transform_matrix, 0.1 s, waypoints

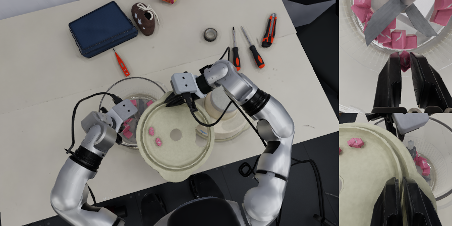R 319 -25 202, -2 84 -54, 100 2 -1, 7. L 319 133 103, 11 -17 -98, -90 -44 -3, 12. Camera 138 30 831, 24 -7 -97, -30 -95 0
right matrix: -0.006 1.000 -0.024 0.319 0.537 0.023 0.843 -0.025 0.843 -0.008 -0.537 0.202; gripper: 0.007
left matrix: 0.423 -0.899 0.113 0.319 -0.884 -0.437 -0.167 0.133 0.200 -0.030 -0.979 0.103; gripper: 0.012

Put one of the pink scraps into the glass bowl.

right matrix: -0.008 1.000 -0.024 0.319 0.541 0.025 0.841 -0.024 0.841 -0.006 -0.541 0.202; gripper: 0.000
left matrix: 0.422 -0.900 0.111 0.320 -0.881 -0.436 -0.184 0.129 0.214 -0.021 -0.977 0.101; gripper: 0.010
